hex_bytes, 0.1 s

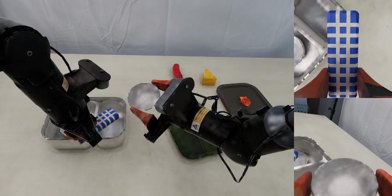R 6 326 331, -74 17 65, 58 -31 75, 77. L -121 340 246, 16 97 15, 70 0 -71, 33. Camera 485, 1 70 71, 100 -2 0

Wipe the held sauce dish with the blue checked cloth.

79888B7817EC7BB86157F77A8298357F67DF809CD4
